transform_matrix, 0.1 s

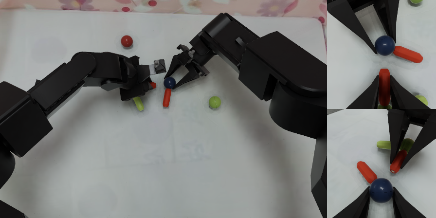R 461 -1 23, -48 69 -54, 82 57 0, 33. L 452 65 28, 4 -56 -83, -100 -8 0, 16. Camera 201 100 790, 23 -9 -97, -8 -99 7
right matrix: -0.306 0.821 -0.482 0.461 0.440 0.571 0.694 -0.001 0.845 0.000 -0.535 0.023; gripper: 0.033
left matrix: 0.071 -0.997 0.043 0.452 -0.824 -0.083 -0.560 0.065 0.562 0.004 -0.827 0.028; gripper: 0.016

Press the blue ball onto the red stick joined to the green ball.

right matrix: -0.305 0.822 -0.481 0.462 0.443 0.569 0.693 0.004 0.843 -0.002 -0.538 0.017; gripper: 0.023
left matrix: 0.069 -0.997 0.044 0.452 -0.825 -0.082 -0.559 0.065 0.561 0.003 -0.828 0.028; gripper: 0.002
